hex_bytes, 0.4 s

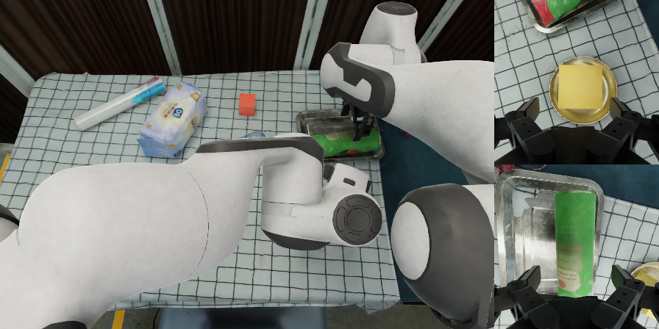R 284 719 428, 2 98 -18, 15 -18 -97, 85. L 187 716 203, 11 94 33, 92 3 -39, 85. Camera 836, 0 92 40, 100 0 0

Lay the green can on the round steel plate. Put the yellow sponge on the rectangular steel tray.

7FA8019D48097FA8170057FB8049937F88067FC001
